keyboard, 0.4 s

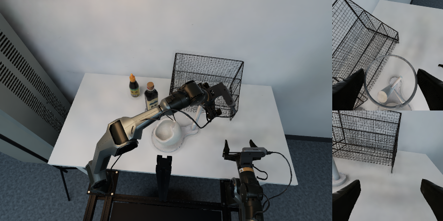R 334 790 306, 8 30 95, 99 -13 -4, 100. L 202 654 430, 50 79 36, 34 20 -92, 88. Camera 939, 1 86 51, 100 -2 0

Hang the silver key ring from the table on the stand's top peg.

L> d25 f45 s27 i13 e16 j14 x6
